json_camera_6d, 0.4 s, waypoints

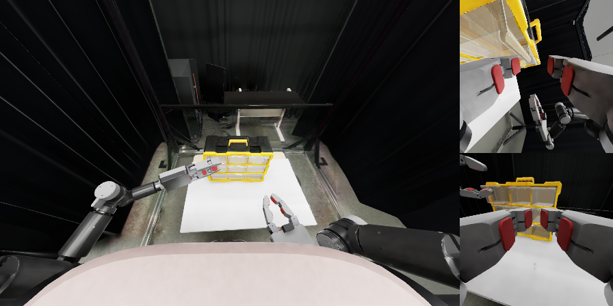R 192 217 637, -26 -68 68, 97 -19 18, 24. L -59 56 657, 89 -31 32, 16 -46 -88, 60. Base. Camera 843, 0 -66 -75
{"right": {"position": [0.192, 0.217, 0.637], "rotation": [-0.013, -0.707, -0.708, 0.965, -0.193, 0.176], "gripper": 0.024}, "left": {"position": [-0.059, 0.056, 0.657], "rotation": [-0.418, -0.835, 0.358, 0.160, -0.455, -0.876], "gripper": 0.060}, "base": [0.000, 0.000, 0.000]}

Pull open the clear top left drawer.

{"right": {"position": [0.192, 0.217, 0.637], "rotation": [-0.010, -0.703, -0.711, 0.964, -0.195, 0.180], "gripper": 0.024}, "left": {"position": [-0.058, 0.070, 0.646], "rotation": [-0.418, -0.835, 0.358, 0.159, -0.455, -0.876], "gripper": 0.060}, "base": [0.000, 0.000, 0.001]}
